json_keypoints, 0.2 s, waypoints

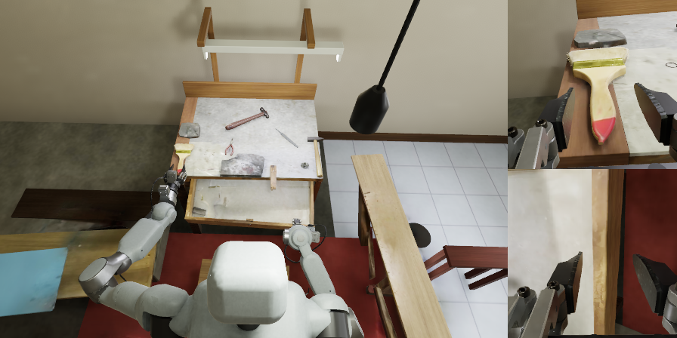R 461 -188 -75, 50 -2 -87, -87 3 -50, 47. L 717 380 38, 97 0 -23, 0 -100 0, 51. Camera -132 -18 1259, 57 2 -82, 3 -100 0
{"right": {"points": [401.2, -185.4, 29.4, 490.2, -188.9, -57.8, 432.0, -186.7, -91.4]}, "left": {"points": [600.3, 380.4, 65.3, 717.1, 345.0, 37.7, 717.0, 415.7, 37.5]}}

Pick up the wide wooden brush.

{"right": {"points": [401.4, -185.8, 29.5, 490.7, -189.2, -57.4, 432.0, -187.0, -91.3]}, "left": {"points": [600.3, 379.5, 63.4, 716.9, 343.7, 34.9, 716.8, 415.3, 34.7]}}
